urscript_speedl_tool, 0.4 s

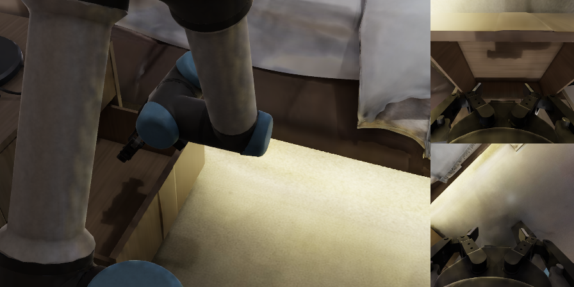R 498 411 415, 0 100 0, 46 0 -89, 85. L -184 754 825, -53 82 20, -35 0 -94, 85. Camera 965, 0 67 74, 100 0 0

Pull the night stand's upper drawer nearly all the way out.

speedl(in_tool([0.000, 0.000, 0.000, 0.00, 0.00, 0.00]), a=5) # right
rq_move(0) # right
speedl(in_tool([-0.237, 0.001, 0.008, 0.00, -0.25, 0.00]), a=5) # left
rq_move(0) # left
